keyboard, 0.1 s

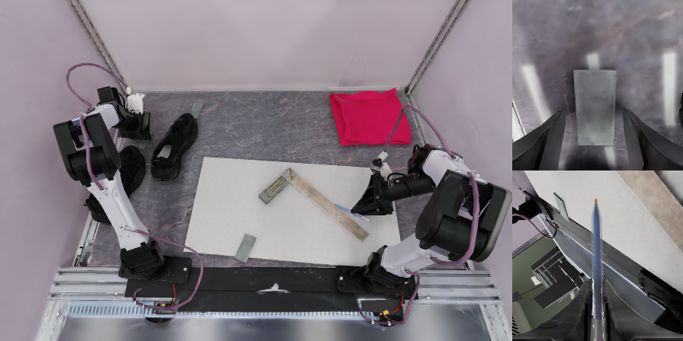R 258 735 292, -77 64 3, 61 75 -26, 9. L -442 830 625, 7 86 50, 99 0 -15, 53. Camera 851, -2 87 50, 100 3 0

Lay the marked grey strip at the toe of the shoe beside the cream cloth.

R> x9 L> a1 r12 w1 i1 j1
